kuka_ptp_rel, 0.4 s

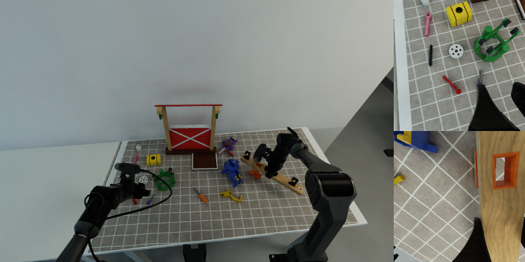R joints 0 106 -74 1 62 -48, 345 -314 84, 1 0 -100, 76 -65 1, 36. L joints -10 60 -44 -2 46 -1, 267 251 165, 51 -13 -85, -24 -97 0, 34. Camera -101 43 889, 67 -4 -75, -6 -100 0

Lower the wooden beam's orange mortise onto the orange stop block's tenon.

R: PTP_REL {A1 -0.05, A2 -0.21, A3 0.09, A4 0.15, A5 0.27, A6 0.06}
R: GRIP(0.0)
L: GRIP(33.4)
